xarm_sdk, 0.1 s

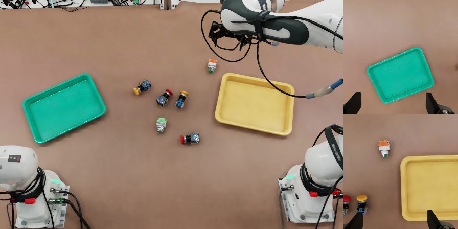R 445 -223 309, -1 -1 -100, -26 -97 1, 89. L 512 484 480, -5 3 -100, 6 -100 -3, 88. Camera -242 -20 1168, 43 1 -90, -2 -100 -2
right.set_servo_cartesian([444.6, -222.6, 309.0, 179.3, 0.6, -14.9])
right.set_gripper_position(850)
left.set_servo_cartesian([512.3, 484.4, 480.3, -178.2, 2.6, 3.3])
left.set_gripper_position(843)

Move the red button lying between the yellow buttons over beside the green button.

right.set_servo_cartesian([427.9, -153.5, 257.2, 179.7, 0.6, -21.9])
right.set_gripper_position(792)
left.set_gripper_position(850)
